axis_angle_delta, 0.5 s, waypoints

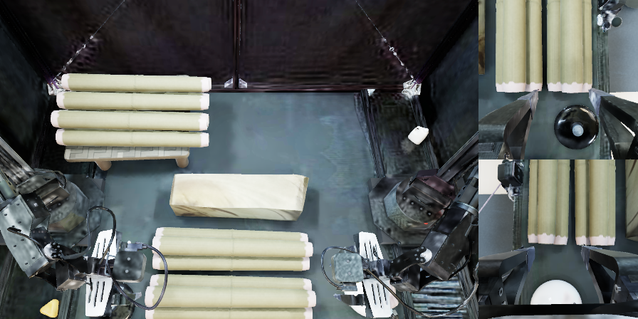R -205 -202 195, 1 49 -87, 100 0 1, 54. L -198 209 196, -1 -50 -86, -100 0 2, 55. Camera -303 17 959, 44 -2 -90, -1 -100 2

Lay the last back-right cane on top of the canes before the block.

done
